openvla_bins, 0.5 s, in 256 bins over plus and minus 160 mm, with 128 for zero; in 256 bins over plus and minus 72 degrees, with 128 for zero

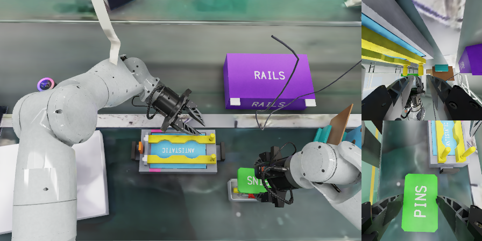R 215 168 763, -35 32 88, 6 -93 36, 69. L 58 22 823, 78 59 23, 51 -80 32, 28. Camera 859, 1 -38 -92

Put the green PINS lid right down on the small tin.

119 141 145 127 127 124 180 128 128 128 128 128 128 91
